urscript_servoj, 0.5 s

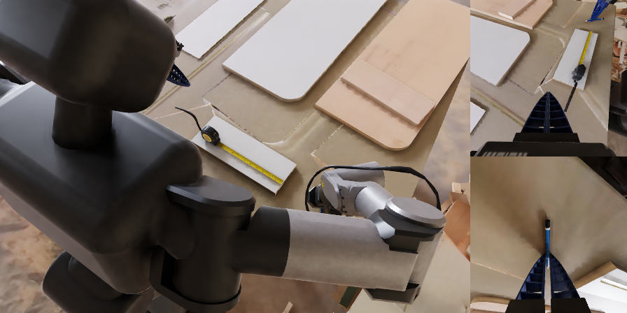R joints -53 -74 83 -95 109 -37 -75, 366 -323 12, 17 8 -98, -47 88 0, 7. L joints -29 59 -22 -81 -79 -63 -22, 443 222 142, 26 -66 -71, -93 -37 0, 0. Camera -102 -323 959, 42 28 -86, 54 -84 -1
servoj([-0.9304, -1.2868, 1.4460, -1.6507, 1.8995, -0.6454, -1.3097]) # right
rq_move(238) # right
servoj([-0.5122, 1.0353, -0.3882, -1.4080, -1.3734, -1.0909, -0.3756]) # left
rq_move(255) # left

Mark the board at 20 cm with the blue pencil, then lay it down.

servoj([-1.0375, -1.3791, 1.3980, -1.8067, 1.7895, -0.8352, -1.2037]) # right
rq_move(255) # right
